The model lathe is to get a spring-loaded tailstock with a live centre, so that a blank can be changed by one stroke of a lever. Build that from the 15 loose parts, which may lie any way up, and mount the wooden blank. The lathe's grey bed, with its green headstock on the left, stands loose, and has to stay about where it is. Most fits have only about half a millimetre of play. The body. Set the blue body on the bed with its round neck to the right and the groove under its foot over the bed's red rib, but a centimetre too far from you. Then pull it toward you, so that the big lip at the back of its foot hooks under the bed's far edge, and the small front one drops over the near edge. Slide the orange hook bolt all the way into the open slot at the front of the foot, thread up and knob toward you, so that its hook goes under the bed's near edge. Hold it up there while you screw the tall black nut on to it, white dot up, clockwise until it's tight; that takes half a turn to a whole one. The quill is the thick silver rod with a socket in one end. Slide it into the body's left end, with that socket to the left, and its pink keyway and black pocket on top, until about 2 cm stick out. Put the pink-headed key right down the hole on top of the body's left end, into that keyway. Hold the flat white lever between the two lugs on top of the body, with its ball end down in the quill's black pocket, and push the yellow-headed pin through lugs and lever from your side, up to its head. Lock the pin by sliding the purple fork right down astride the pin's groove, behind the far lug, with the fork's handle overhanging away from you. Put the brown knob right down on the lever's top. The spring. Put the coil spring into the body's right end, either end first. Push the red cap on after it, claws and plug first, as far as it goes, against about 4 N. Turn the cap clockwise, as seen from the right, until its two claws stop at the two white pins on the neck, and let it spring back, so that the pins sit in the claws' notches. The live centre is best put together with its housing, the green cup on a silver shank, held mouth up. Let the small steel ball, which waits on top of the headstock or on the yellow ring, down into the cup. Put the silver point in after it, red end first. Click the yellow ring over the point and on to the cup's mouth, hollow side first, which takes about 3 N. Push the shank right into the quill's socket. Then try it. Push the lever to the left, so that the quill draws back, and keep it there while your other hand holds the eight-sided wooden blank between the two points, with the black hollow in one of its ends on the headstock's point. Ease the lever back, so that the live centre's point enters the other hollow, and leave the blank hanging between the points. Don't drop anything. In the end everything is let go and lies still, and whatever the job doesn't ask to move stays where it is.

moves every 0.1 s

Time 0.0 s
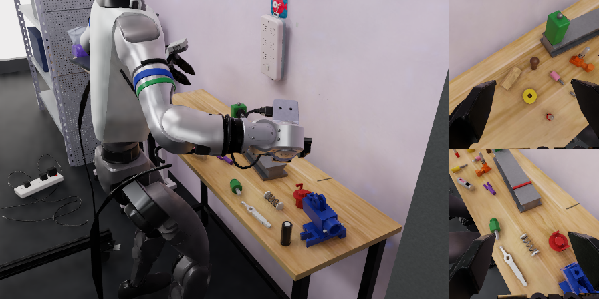C529 R529609441503559581600503493080e481575398 L476609559578563494489505401080e414570526

R501501499501506499500
R501501498502512498500
R504503491505524495493
R508504485507532493493
R511508476508536492479
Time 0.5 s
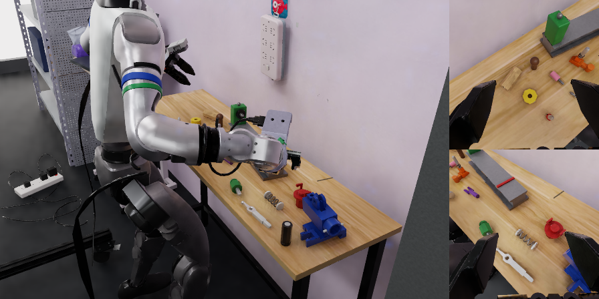C529 R529613436529556578594501465070e471578397 L476609559578563494489505401080e414570526

R515509470508537491483
R517512466508538491475
R518515464507538491483
R519517466506538492484
R519518469505538493493
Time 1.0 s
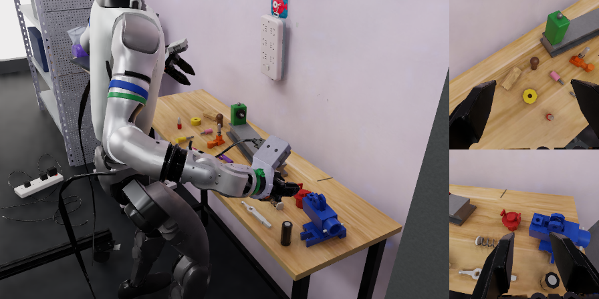C529 R536620423574542553559500419037e460585403 L476609559578563494489505401080e414570526

R518516480504532495500
R519512490503527495500
R517509498501515497500
R514508502500507499500
R508505502
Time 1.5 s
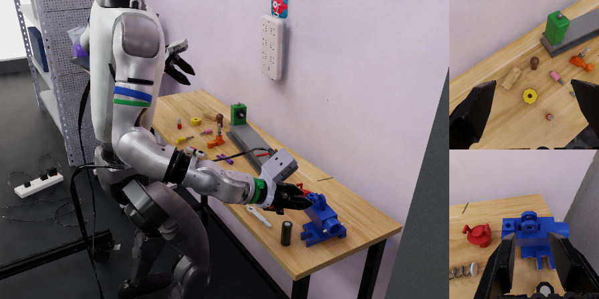C529 R544625419588536530532501405035e461590411 L476609559578563494489505401080e414570526

R503503502
R499501502
R500500503
R500500503
R500500503
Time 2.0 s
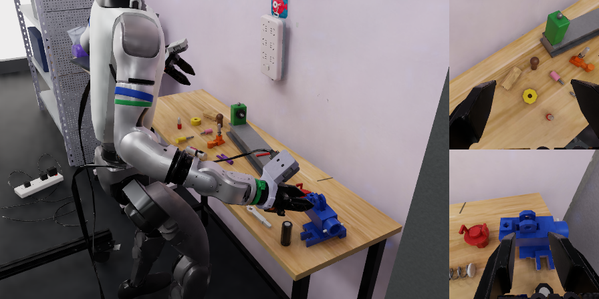C529 R544625419588536530531501405035e462590411 L476609559578563494489505401080e414570526

R500500503
R500499503
R500499502
hold
hold
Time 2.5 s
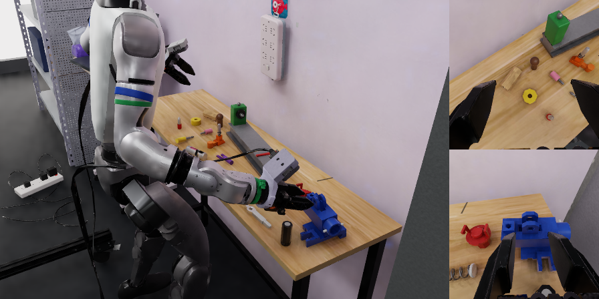C529 R545625420588536530532500405035e462590411 L476609559578563494489505401080e414570526

hold
R506503502500499499500
R513505504
R516507505
R514509504
R511509503
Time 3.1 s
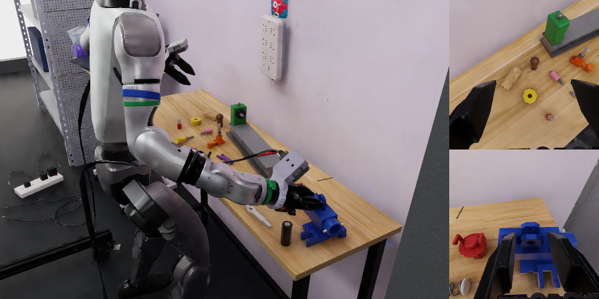C529 R550627421589535531533500405035e468591413 L476609559578563494489505401080e414570526

R509507503
R505505502500499500495
R504503502500499500495
R502502501500500500493
hold
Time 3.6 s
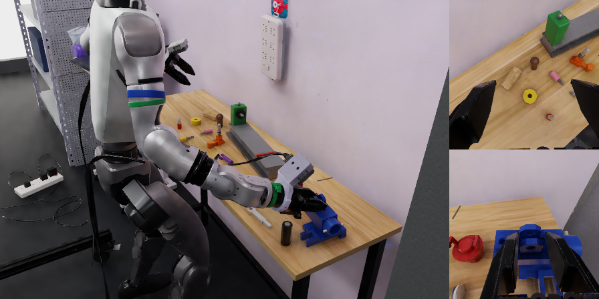C529 R552628422588535531533500406028e472590414 L476609559578563494489505401080e414570526

hold
hold
hold
hold
R500500502501499500473
R500500501500500500473
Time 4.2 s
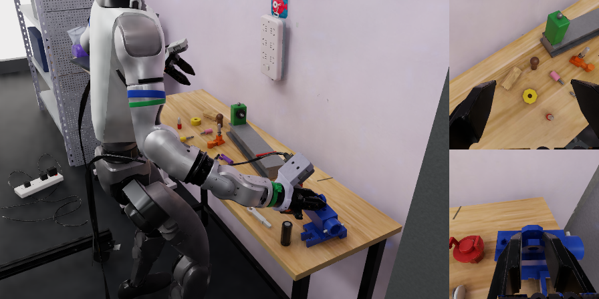C529 R553628422588535531533500406022e472590414 L476609559578563494489505401080e414570526

R500500500500500500479
R500500500500500500478
R500500500500500500478
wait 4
R500498500 L510502499498502500500
R500495500 L521505498497504500500
R499488501 L533509496496506501500
R500482501 L538513495497506503500
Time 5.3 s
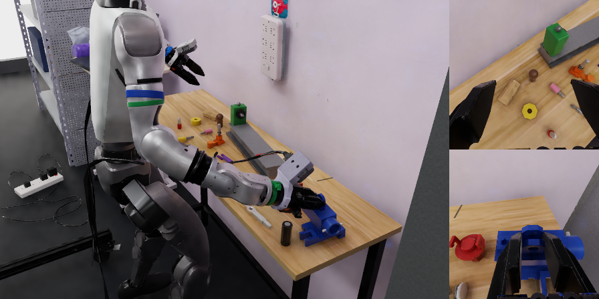C529 R552627422588537531533500406022e470590413 L486610558579560488484502401080e420572529

R494471503505499497490 L530512495498505504500
R488465504509499496490 L519511496499504505500
R478458506514499495490 L506508498500502504500
R472454509518498494490 L502504500
R468448516519495494490
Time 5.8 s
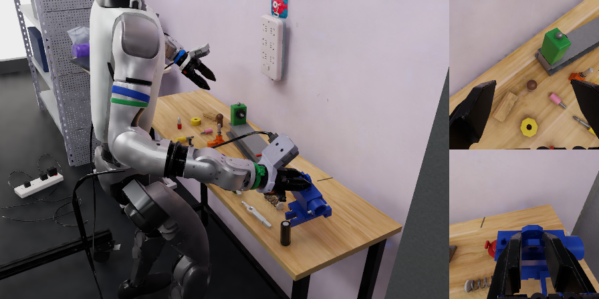C529 R542615425588530537535513407022e458590410 L492613557576563484480499402080e427573532

R467445521519493494490
R468443531516489497490
R469444538513486499490
R474448546507482502490
R477454551503480504490
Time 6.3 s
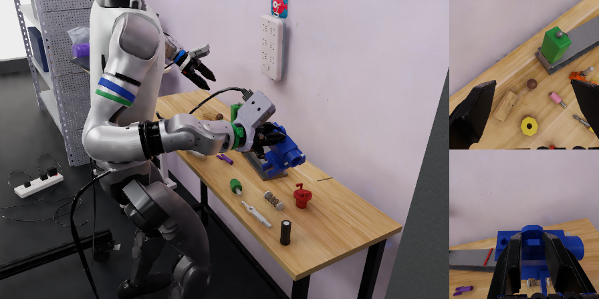C529 R531595437581521555549529417022e448586408 L492613557576564484480500402080e427573532

R482464552498480506490
R485471552495481508490
R490481547491482508490
R492488543489483509490
R495496538487486509490
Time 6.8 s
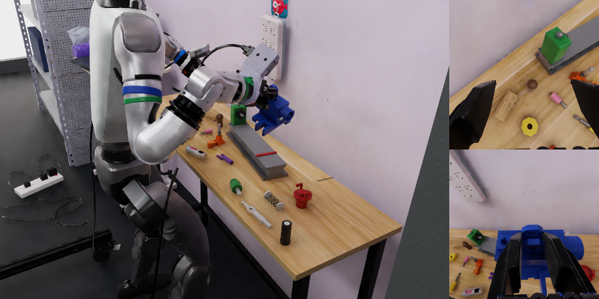C529 R528580461560533573569526432022e473586407 L492613557576564484480500402080e427573532

R496500537487487510490e557483511
R498506539485487510490e554474509
R501507542484487510490
R505511552483489510490
R510519555478491509490
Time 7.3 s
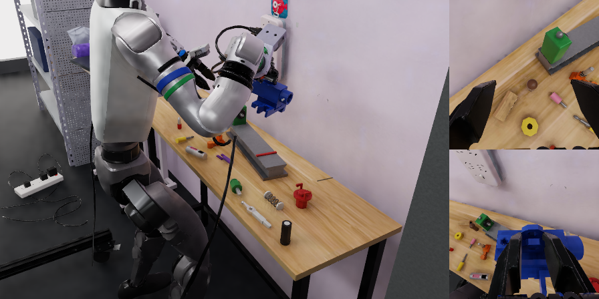C529 R529580482541555573580517442022e496577417 L492613557576564484480500402080e427573532

R513538551477501505490
R515551544478509501490e510494550
R516558524487523494490e488518532
R517554509494531488490
R510544498503534486490
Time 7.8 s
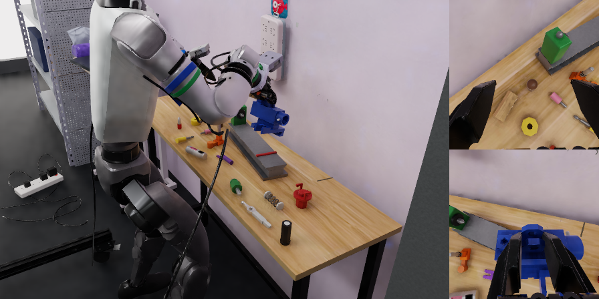C529 R532604495553570548565502424022e497579433 L492613557576564484480500402080e427573532

R509532493506533485490
R509521490508528486490
R507516491508524487490
R506510495505515490490
R504508499504508493490
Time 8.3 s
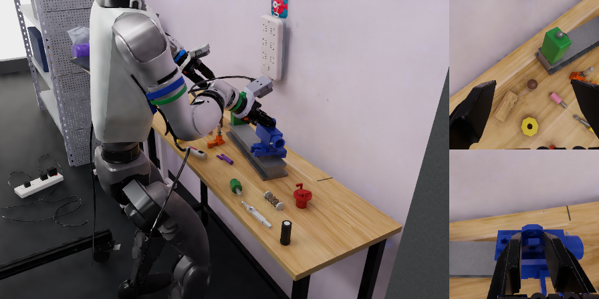C529 R533616491576558529535500406022e485589435 L492613557576564484480500402080e427573532

R504503501502503496490
R502500502
R501498501
R501498501
R501498501
hold
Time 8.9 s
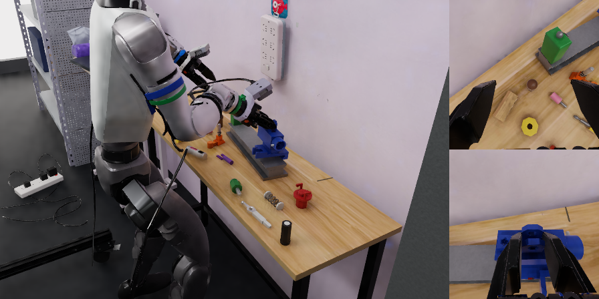C529 R534617491578555528533501406022e484589435 L492613557576564484480500402080e427573532

R501498501
R501498501
hold
R500501501
R501504501
R501506501500500499490
R501507501
R499505502
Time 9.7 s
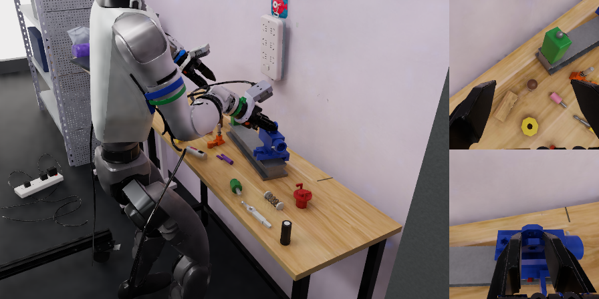C529 R534619491579555527533500406022e484589436 L492613557576564484480500402080e427573532

R499505501
R499504501
R499505501
R498503501
R497502500
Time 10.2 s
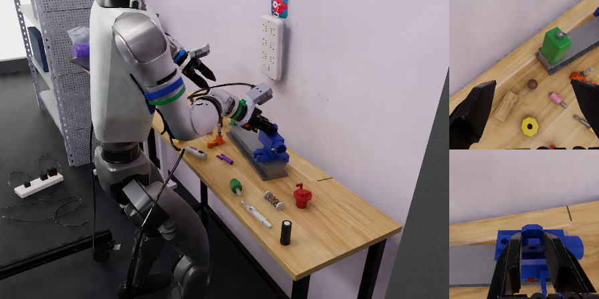C529 R534620491579555528533500406022e483589436 L492613557576564484480500402080e427573532

R495501499
R494500499500500499490
R493499498
R494499498
R496499499
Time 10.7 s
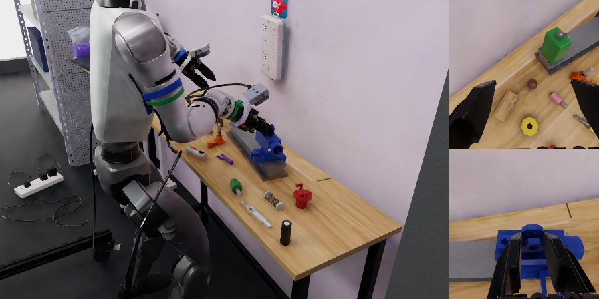C529 R532620491579554528533500406022e482590435 L492613557576564484480500402080e427573532

R498500500
hold
hold
hold
hold
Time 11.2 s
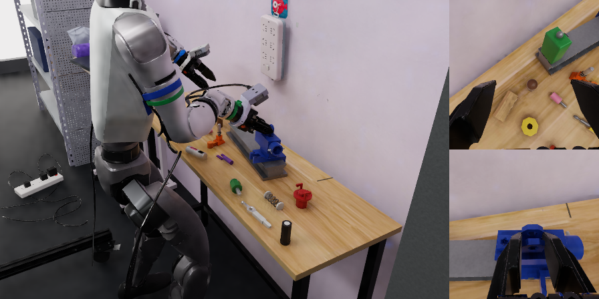C529 R532620490579554528533500406022e482590435 L492613557576564484480500402080e427573532

hold
R499499500
hold
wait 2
R499500500501500498490
R497500500502500496490
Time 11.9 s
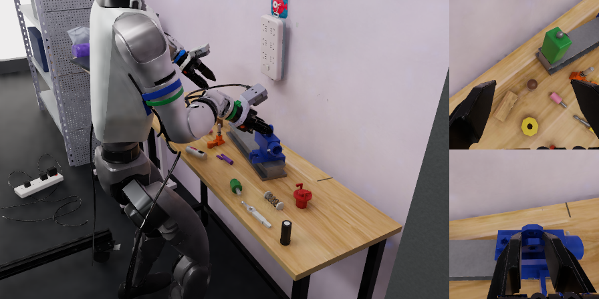C529 R531620490580553528533500406022e481590434 L492613557576564484480500402080e427573532

R496501500503500494490
R497501499502500494490
R499500500501500496490
hold
hold
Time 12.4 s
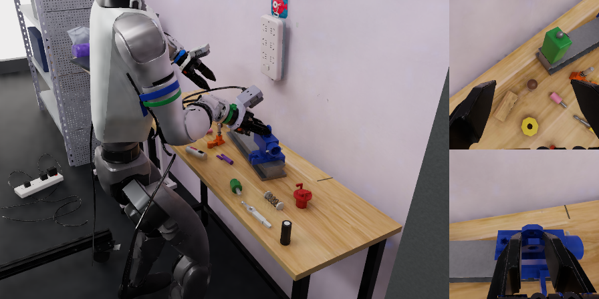C529 R530620490583548528532500405022e479591434 L492613557576564484480500402080e427573532

hold
R500501500500500499514
R500501500500500499510
R500501500500500500508
R498503499
R498503499
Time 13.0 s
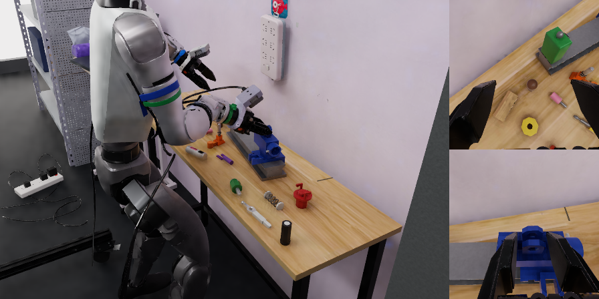C529 R531620490584547528532500405032e479591434 L492613557576564484480500402080e427573532

R499502499
R496499499 L501501497503504505500
R493496498 L502503493506507510500
R486491495 L502506486513514518500
R481488492 L501509480517519524500
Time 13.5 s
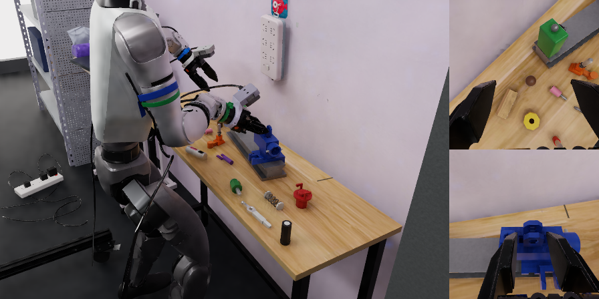C529 R527618489583548528532500405032e479591431 L493613554565575484468507405080e429571534

R481488488498494499500 L499510478522523526500
R483489486496489498500 L495512477524523525500
R489492477492481496500 L491513478525524522492
R491493473490475496500 L490512479526526520492
R496494464487472497500 L490511480527527517489
